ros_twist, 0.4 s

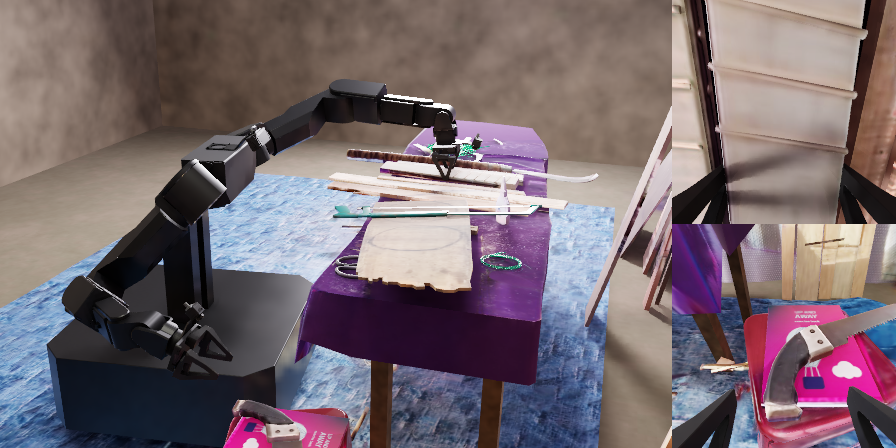R 260 -502 -143, 93 -7 -37, -8 -100 1, 74. L 675 386 37, 10 -1 -99, -12 -99 0, 70. Base. Camera 739 -1790 661, -17 92 -34, 98 18 0

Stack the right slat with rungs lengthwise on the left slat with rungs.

right_twist: {linear: {x: 0.000, y: 0.000, z: 0.000}, angular: {x: 0.00, y: 0.00, z: 0.00}}
right_gripper: {position: 0.075}
left_twist: {linear: {x: 0.025, y: 0.065, z: 0.100}, angular: {x: -0.07, y: -0.06, z: -0.09}}
left_gripper: {position: 0.029}
cmd_vel: {linear: {x: 0.000, y: 0.000}, angular: {z: -0.002}}
